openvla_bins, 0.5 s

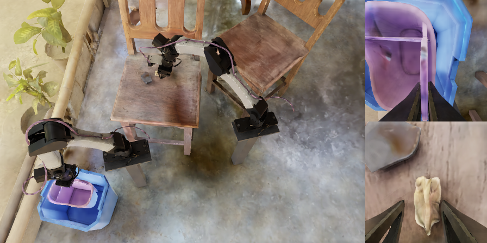R -108 -259 1417, -32 41 85, 12 -88 46, 49. L -544 282 1295, -14 43 89, 16 -88 45, 7. Camera 1166, 0 -45 -89

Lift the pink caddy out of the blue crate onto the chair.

129 125 121 128 127 128 141 128 109 87 128 127 129 0
